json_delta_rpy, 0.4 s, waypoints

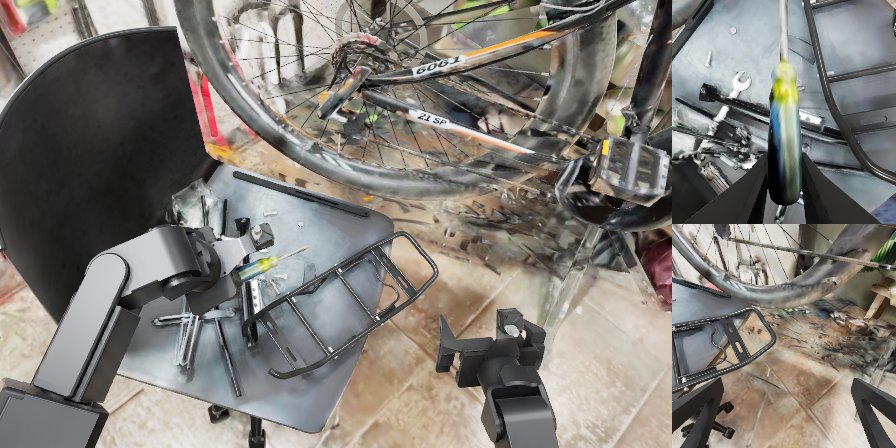R 444 -227 91, 93 1 -37, 1 -100 2, 100. L 521 129 117, 31 -30 -90, -91 -36 -19, 24. Camera 156 42 826, 53 -9 -84, -8 -100 5

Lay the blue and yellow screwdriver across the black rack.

{"right": {"grip": 0.99}, "left": {"position": {"x": 1.4, "y": -28.3, "z": 5.1}, "rotation": {"roll": 2.9, "pitch": 0.1, "yaw": -25.3}, "grip": 0.00}}
